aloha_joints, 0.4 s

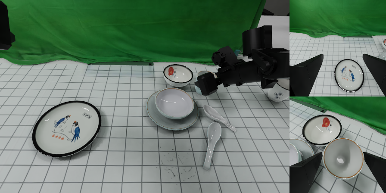R joints 5 116 78 -10 -17 -18, 516 -205 62, 61 35 -71, 49 -87 1, 86. L joints 1 71 79 -47 0 0, 356 303 287, 77 1 -64, 1 -100 1, 84. Camera 96 35 426, 68 -4 -74, -2 -100 3
[0.011, 1.244, 1.375, -0.818, 0.006, -0.007, 0.98, 0.083, 2.027, 1.368, -0.178, -0.300, -0.319, 1.00]

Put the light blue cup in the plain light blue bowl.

[0.011, 1.244, 1.375, -0.818, 0.006, -0.007, 0.98, 0.083, 2.030, 1.363, -0.171, -0.300, -0.319, 0.98]
